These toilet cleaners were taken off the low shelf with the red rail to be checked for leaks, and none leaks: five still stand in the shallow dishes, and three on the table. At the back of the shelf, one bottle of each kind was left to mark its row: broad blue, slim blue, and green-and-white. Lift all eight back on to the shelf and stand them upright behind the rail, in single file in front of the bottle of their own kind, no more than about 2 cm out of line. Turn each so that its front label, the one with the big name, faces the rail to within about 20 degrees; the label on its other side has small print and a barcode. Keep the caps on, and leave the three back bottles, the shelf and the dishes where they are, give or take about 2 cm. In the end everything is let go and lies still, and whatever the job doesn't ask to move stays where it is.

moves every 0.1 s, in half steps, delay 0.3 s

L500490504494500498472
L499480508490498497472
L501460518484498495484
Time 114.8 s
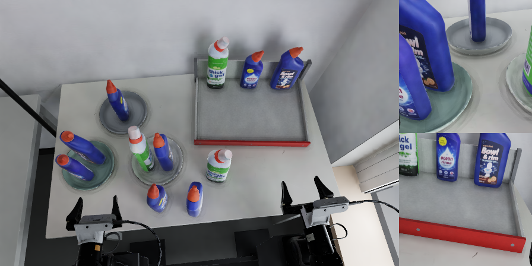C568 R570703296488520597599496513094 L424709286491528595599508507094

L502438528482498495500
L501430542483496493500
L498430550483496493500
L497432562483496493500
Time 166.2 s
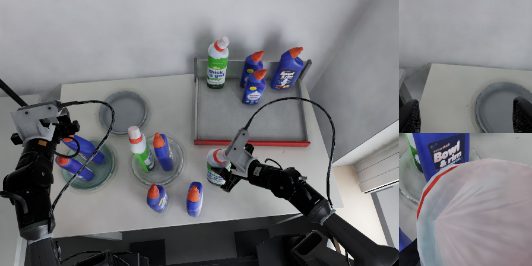C568 R510696308436567538552503585047 L406660330479547586597500524065

R498458520511506511490
R499470516509506507490
R499484510506504504490
R498492504
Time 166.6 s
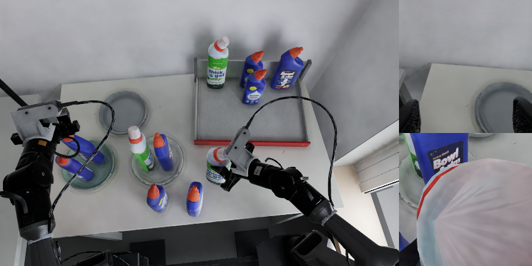C568 R510693308435564540553502585047 L406660330479547586597500524065

hold
hold
hold
R500490524
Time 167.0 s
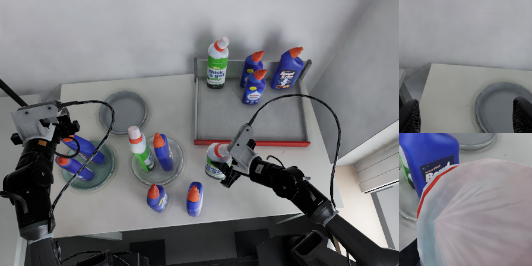C568 R510690310434561543555501583047 L406660330479547586597500524065

R500482546502498500490
R500476568
R500476578498494498490
R500480570496494498490
R498482568496490498490
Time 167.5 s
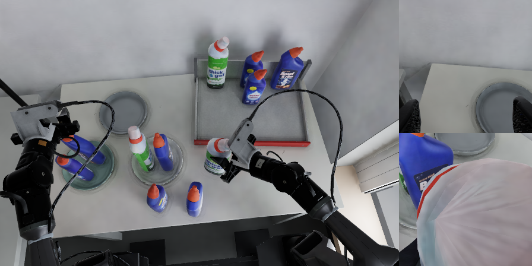C568 R510688313434560544555500583047 L406660330479547586597500524065

R498482568496490500490
R497484560494488500490
R499486560494486502490
R497488562496484502490
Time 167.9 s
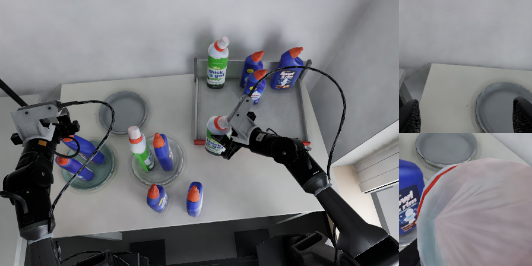C568 R510683327434560545555498584047 L406660330479547586597500524065

R496490550496484502490
R496494552496484504490
R498498554496482504490
R496498546496482506490
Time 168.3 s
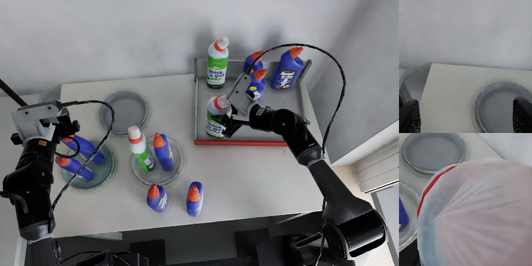C568 R511682343433562542551497586047 L406660330479547586597500524065

R496500546496482506490
R496500548495482508490
R493494532495484508490
R494492530497484508490
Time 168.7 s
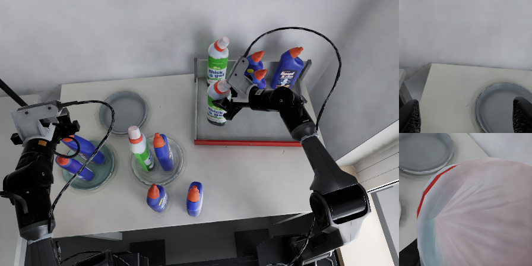C568 R512684356432563538547496588047 L406660330479547586597500524065

R492488527497482508490
R491480511497482508490
R493472489497486510490
R492464471497488510490
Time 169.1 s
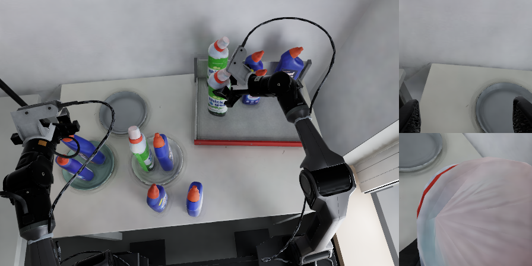C568 R512689368431564535543497590047 L406660330479547586597500524065

R489458463497488510490
R489456463499488510490
R489458465499490510490
R490462469499492508490
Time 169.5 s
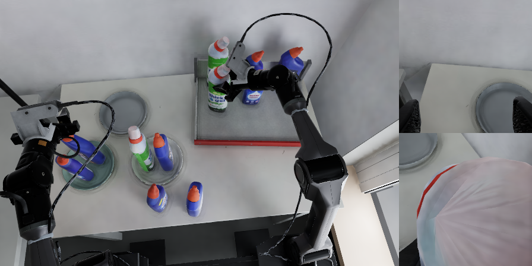C568 R513692372431564533541498591047 L406660330479547586597500524065

R494470475500494506490
R497486486
R498518494
R502542502
